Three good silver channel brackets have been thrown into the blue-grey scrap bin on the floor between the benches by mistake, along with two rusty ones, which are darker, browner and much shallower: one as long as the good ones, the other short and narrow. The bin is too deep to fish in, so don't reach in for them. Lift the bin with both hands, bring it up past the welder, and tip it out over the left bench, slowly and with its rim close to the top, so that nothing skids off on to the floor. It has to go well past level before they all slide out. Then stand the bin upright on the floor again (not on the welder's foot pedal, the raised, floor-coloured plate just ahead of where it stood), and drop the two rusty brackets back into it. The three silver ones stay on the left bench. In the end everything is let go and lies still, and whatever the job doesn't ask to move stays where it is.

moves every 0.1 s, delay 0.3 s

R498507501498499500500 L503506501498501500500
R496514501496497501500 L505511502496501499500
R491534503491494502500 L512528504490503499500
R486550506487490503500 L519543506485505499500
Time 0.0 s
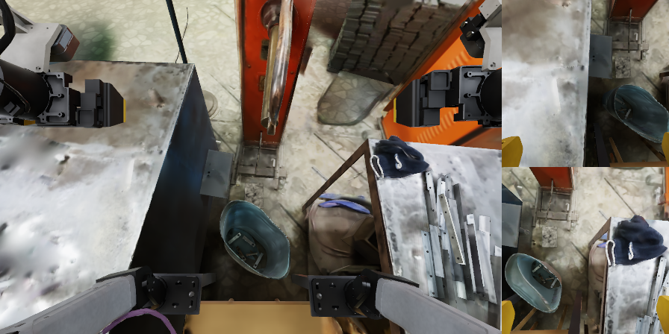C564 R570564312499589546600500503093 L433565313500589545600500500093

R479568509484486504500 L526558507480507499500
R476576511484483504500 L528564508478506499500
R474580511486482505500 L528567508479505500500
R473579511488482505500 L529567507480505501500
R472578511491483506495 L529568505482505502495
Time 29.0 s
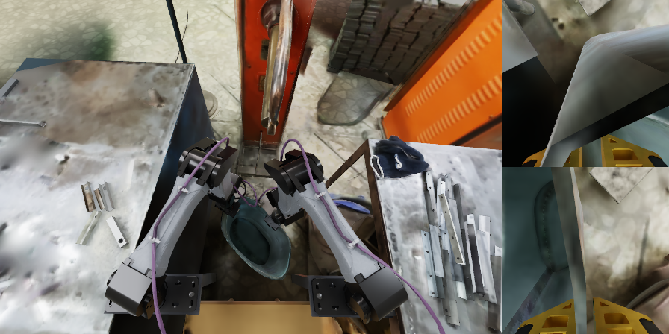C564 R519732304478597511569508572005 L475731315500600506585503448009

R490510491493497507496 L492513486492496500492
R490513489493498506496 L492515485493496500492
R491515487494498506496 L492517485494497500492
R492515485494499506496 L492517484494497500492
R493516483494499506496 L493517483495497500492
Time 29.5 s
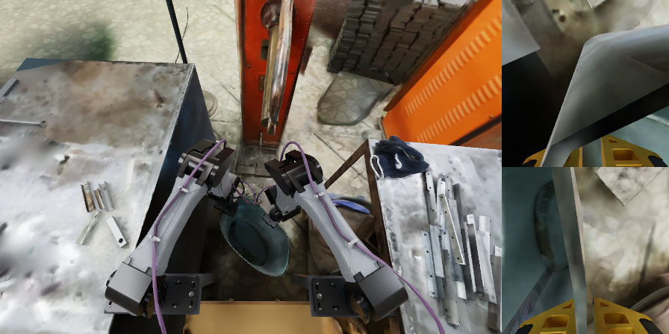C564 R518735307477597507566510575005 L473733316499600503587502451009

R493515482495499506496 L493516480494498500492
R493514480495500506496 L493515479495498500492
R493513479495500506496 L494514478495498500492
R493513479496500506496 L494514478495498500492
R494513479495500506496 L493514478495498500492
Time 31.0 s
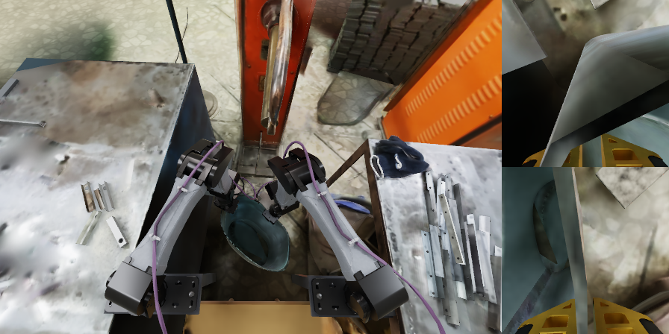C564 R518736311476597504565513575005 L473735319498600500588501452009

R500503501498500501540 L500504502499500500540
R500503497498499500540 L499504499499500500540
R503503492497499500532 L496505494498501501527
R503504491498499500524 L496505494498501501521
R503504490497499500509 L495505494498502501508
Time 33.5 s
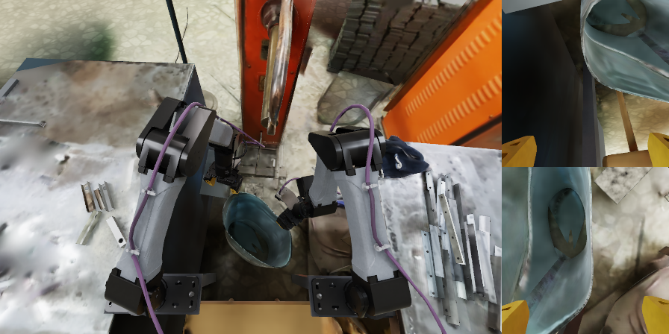C564 R533702304467594510568516572073 L472676323490595469596501472074

R518472501500502491500 L465404475492473506494
R520473500499502490500 L456408475494473505490
R521473499498502489500 L450412475496473505493
R522473497498502488500 L439423476498475504490
R522473496497502488500 L432433477500477503493
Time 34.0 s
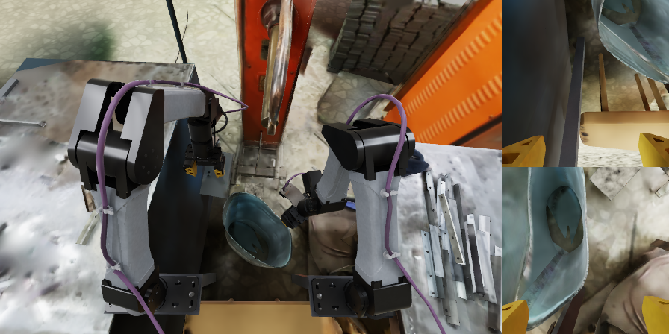C564 R537692303471595509570514570073 L461643320497593463600505502058

R523474494497502488500 L425447478503481503490
R523476494497502488500 L421456479505485503493
R522476493497502488500 L419465479508489503494
R522476492497502488500 L417470479510493504500
R521477493497502488500 L416476480512495505500
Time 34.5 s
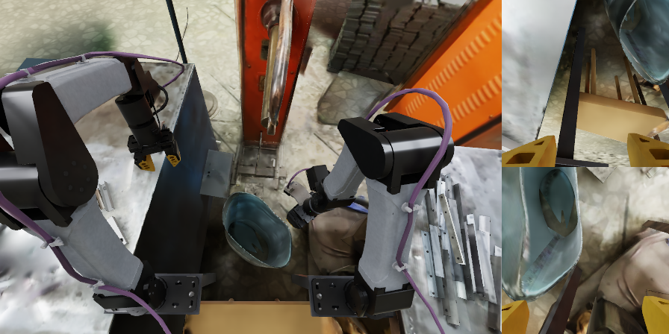C564 R542684301481598505573510568073 L434622316508594468593504536042

R521477493497502488500 L416480482514497507500
R523476491497502487500 L415484487519498510500
R524474490496502487500 L414485491524498513500
R520479492497502489500 L429497495520501512500
R516486494498502491500 L446511498514503510500
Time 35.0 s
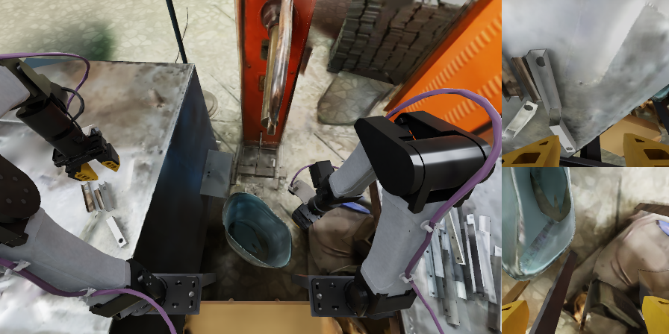C564 R546677298490599501574506567073 L402618306512597481586500552040

R512492496499501493500 L472517502508505507500
R511493498500501494500 L489520504505505505500
R509493501501501495500 L494514503503503503500
R509493502502501495500 L496509503503502503500
R507494503502501496500 L495503503503501503500
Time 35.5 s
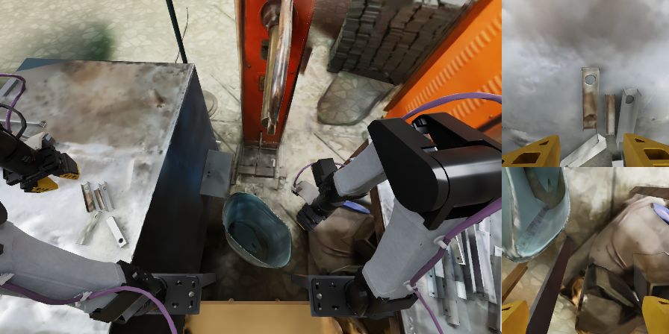C564 R550673296496600498575505566073 L383621303503600496585500553040

R505496502502501498500 L497502502502501502500
R503498500 L498501501
hold
hold
R499500502
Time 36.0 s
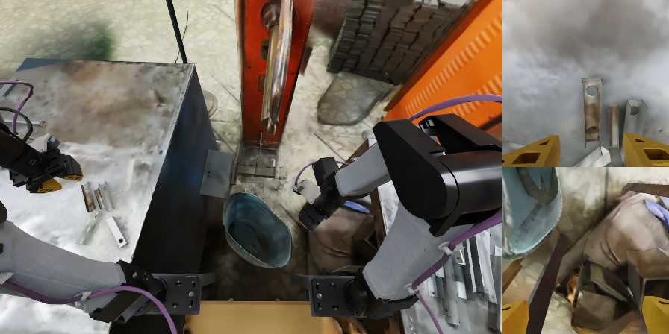C564 R552672296500600499575501566073 L382623304502600498585500552040

R499500502 L499498500
L499497500
L500497500
R499500502 L500497499
L500498499
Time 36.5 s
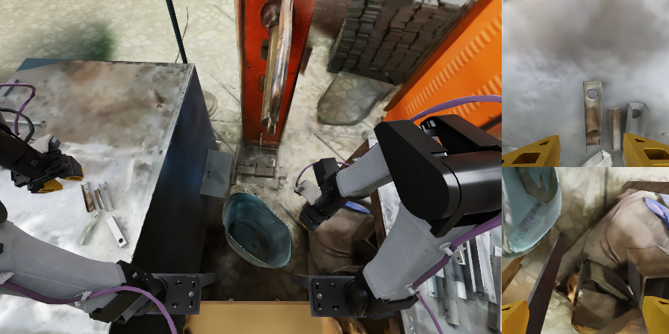C564 R552672296500600499576500565073 L382624304501600498586500551040

L500498500
L499497500
L499497500
L499497500
L499497500
L499497500
L499497500
L499497500
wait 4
L500506502
L500513503
L499523504
L500534505
L501536504
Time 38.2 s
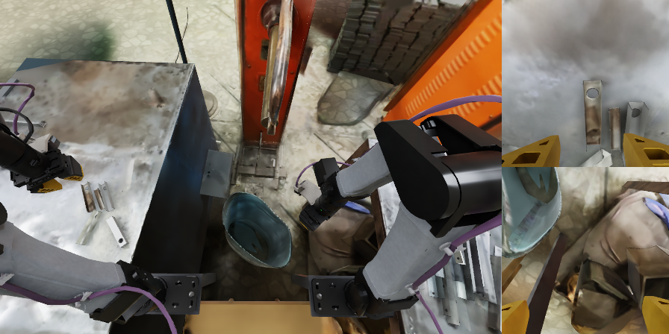C564 R552672296500600499576500565073 L382624304500600499586500551040

L501536504
L501533503
L502530502
L503528502
L504527501498501498500
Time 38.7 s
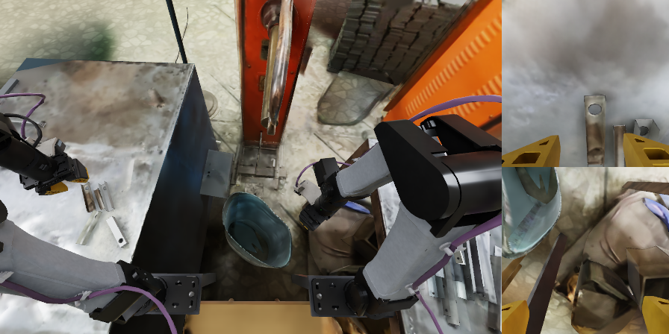C564 R552672296500600499576500565073 L381630305499600500586501551040

L504526500497501498500
L505526500497501497500
L504523500497501497500
L505521499497500497500
L506519499497501497500
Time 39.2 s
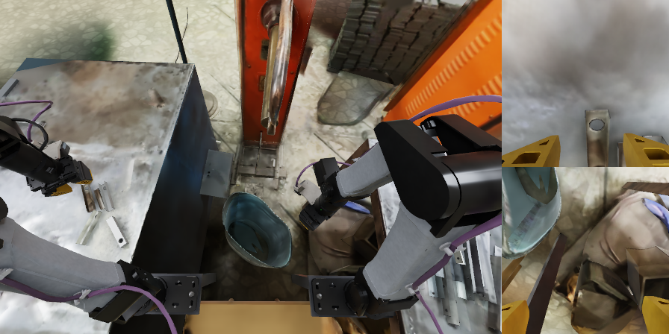C564 R552672296500600500576500565073 L380633306498600501586501551040

L506519498497501497500
L506519498497501497500
L506518498496501497500
L505515498497500497500
L503509499
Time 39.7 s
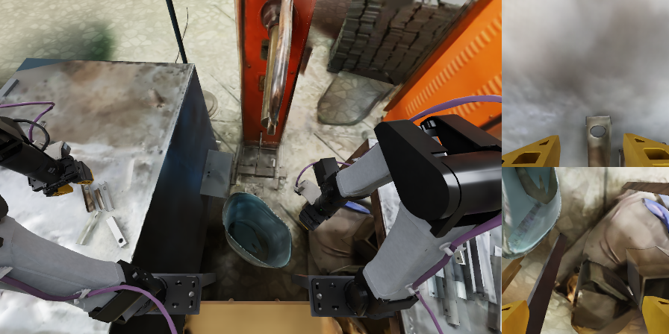C564 R552672296500600500576500565073 L380635306498600501586501551040

L502504500
L502504500
L502502500
L502499500
L502499500499500499467
L502500500499500499467
L502500500499500500484
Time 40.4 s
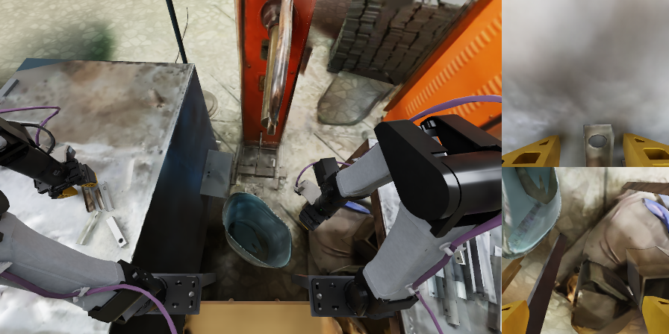C564 R552672296500600500576500565073 L381638305500600499586500551040

L501500500499500500487
L501500499499500500487
L501500500499500500487
L501500500
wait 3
L500494499
L500489499
L502472499
L504456500500499500490
L522444504499504499490
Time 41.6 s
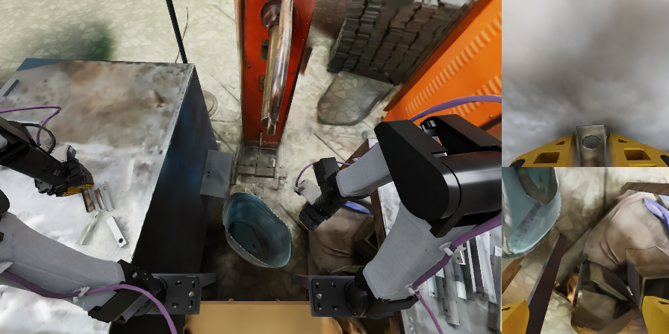C564 R552672296500600500576500565073 L381638305500600499586500551020

L540436506497509498490
L565444505494517496490
L579457503492523493490
L586473497491524492490
L587482493491523491490
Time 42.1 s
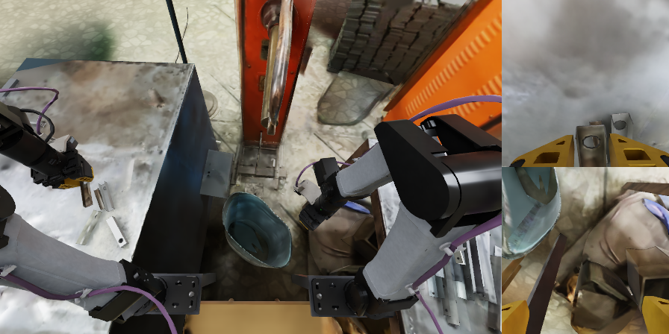C564 R552672297500600500576500565073 L392625309504600495591499541020

L587493489491523490490
L587499488492523489490
L584511487492522490490
L581520487493521491490
L574535487493519492490
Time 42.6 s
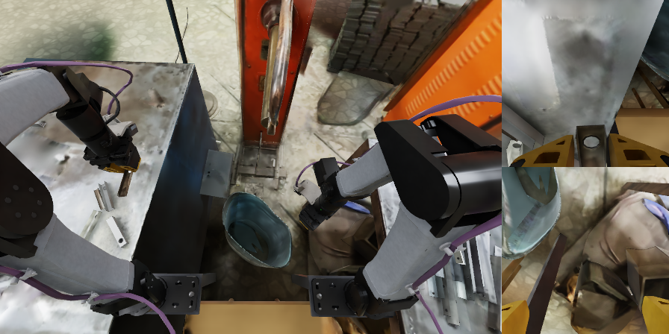C564 R552672297500600500576500565073 L427623313508598480600493503020

L568548490494518493490
L562558492496517494490
L559562494499517494490
L556564495502516494490
L554566496504515494490
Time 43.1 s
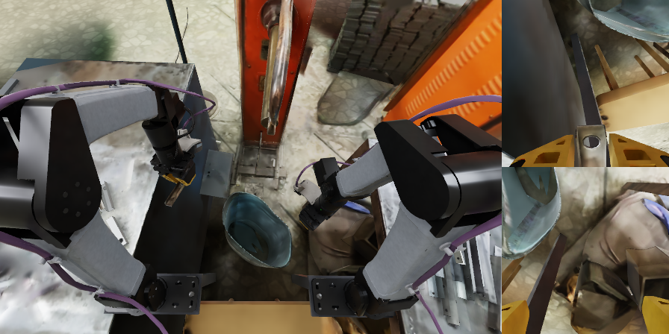C564 R552672297500600500576500565073 L457638308505594465594484470020

L551569494506514494490
L550570494508514494490
L549571493509513494490
L549572494511513493490
L548573494513513493490
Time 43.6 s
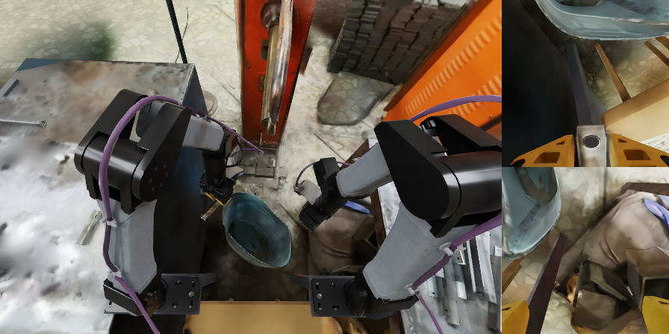C564 R552672297500600500576500565073 L478666302497593464582482445020

L549572495515513492490
L550571498518513492490
L552569502521513491490
L549559507522511491490
L545550508521509491490
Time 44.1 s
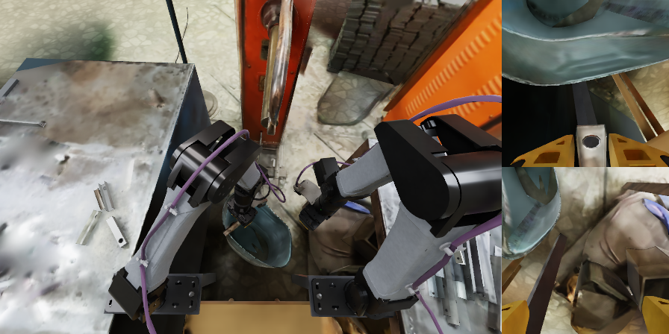C564 R552672297500600500576500565073 L494697292492596474565485425020

L536533512517505492490
L529521514514502493490
L520508516510499494520
L514502515507498495520
L509500512505497497516
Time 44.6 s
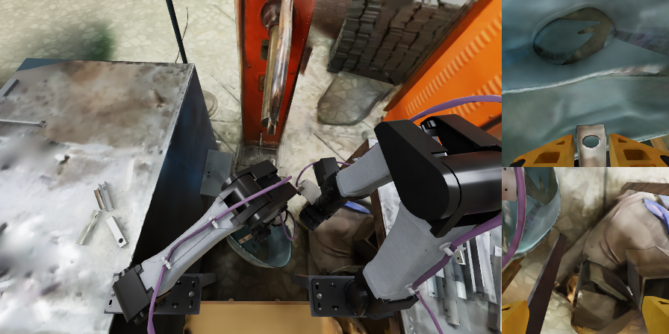C564 R552672297500600500576500565073 L507718288495600493551496414020

L507499510504498498500
L506499509503498498500
L506499508503498498500
L506499507502498498500
L504500506
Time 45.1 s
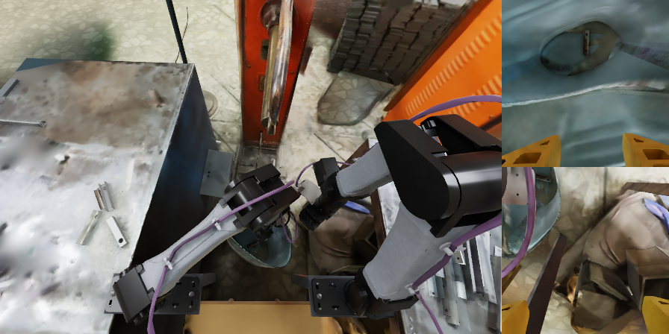C564 R552672297500600500576500565073 L508718290497600497551499414039

L502500504
hold
hold
hold
L494492501497497501500
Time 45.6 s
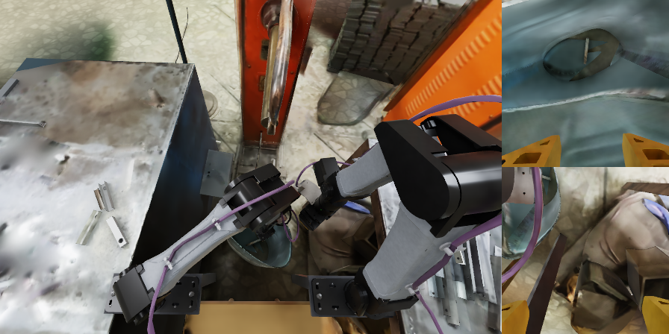C564 R552672297500600500576500565073 L510718292499600499552500414039

L490484503495494501500
L478460507488485502500
L467437511482477502500
L465414515479471502500
L468404516479469501500
L464403507479470502500
L457405495477470504500
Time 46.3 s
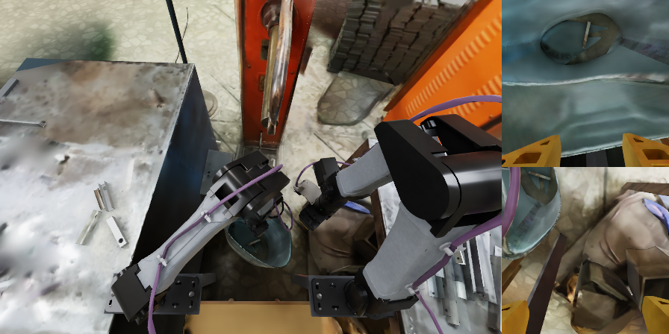C564 R552672297500600500576500565073 L500707297497599489568493427039

L452407487476470506500
L451406486477470507500
L450406485480470507500
L450405485482470507500
L448406487485470506500
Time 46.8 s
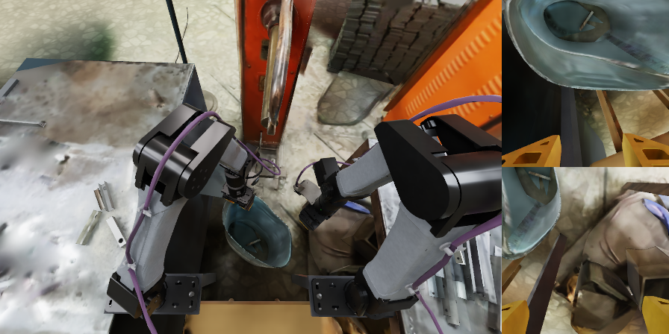C564 R552672297500600500576500565073 L486673307504597474591486462039

L446407489487470506500
L440412490491470506500
L435417489493471507500
L426427487496474508500
L421436487498477508500
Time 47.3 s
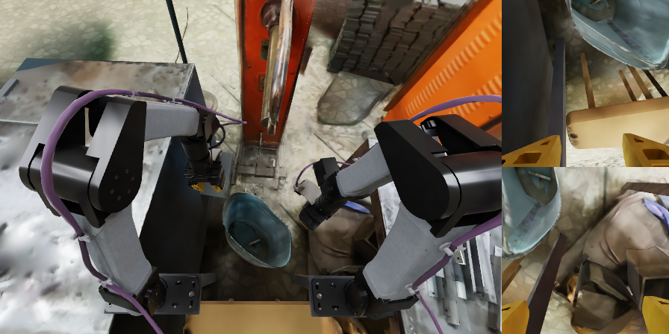C564 R552672297500600500576500565073 L464642310510594468599490503039

L415448486501480508500
L413456487503483508500
L412465487506487508500
L412470489509490508500
L413476490514491509500
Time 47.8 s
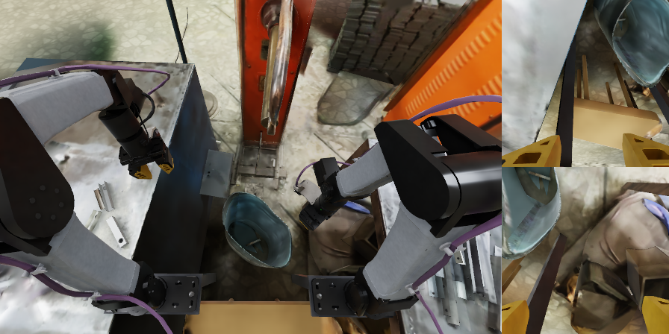C564 R552672297500600500576500565073 L431623311512596476591498540039

L413479493519491511500
L429495498517496510500
L443507503513501508500
L468512507509506506500
L486517507505507503500
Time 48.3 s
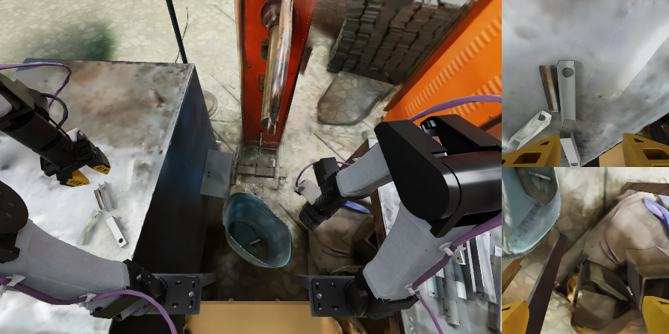C564 R552672297500600500576500565073 L395619305506599491579500561039

L496513504503506501500
L500509499501504500500
L501504499501503500500
L501503498500503500500
L502502497500503499500
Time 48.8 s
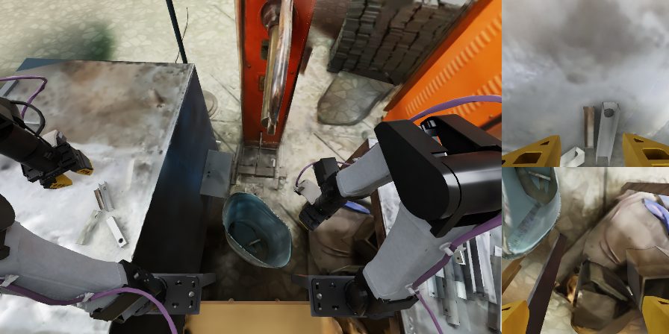C564 R552672297500600500576500565073 L387623307500600499581500559039

L502502496500503499500
L502502496
L501500497
L500498499
L499497500
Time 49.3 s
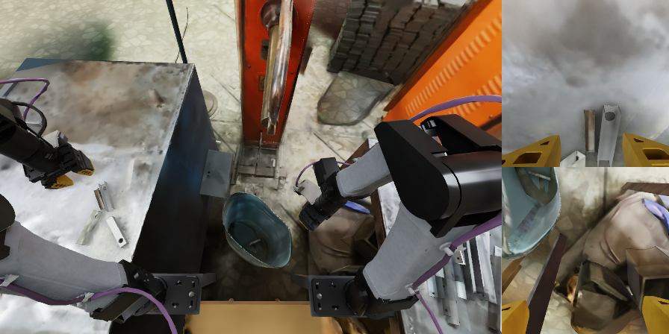C564 R552672297500600500576500565073 L388624307501600498582500558039

L499497500
L499497500
L500497500
L500497501
L500497501
L500497501
L500497501
L500498501
L500498501
L500498500
L500498500
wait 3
